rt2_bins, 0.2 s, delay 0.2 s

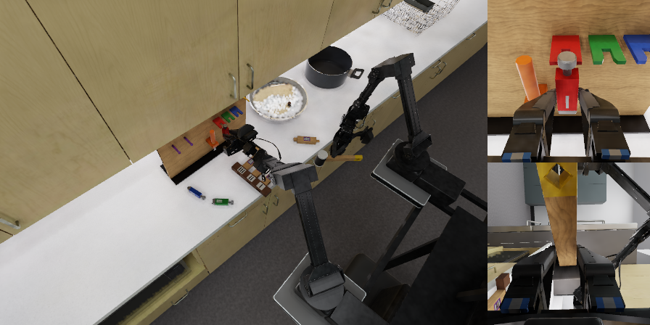R 218 -150 198, -28 96 0, 0 0 100, 22. L 622 30 170, 95 -13 -27, -14 -99 -1, 24. Camera 85 525 1132, 35 -39 -86, -75 -67 0

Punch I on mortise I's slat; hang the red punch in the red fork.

0 128 128 128 128 128 128 227 133 128 128 128 128 128 215
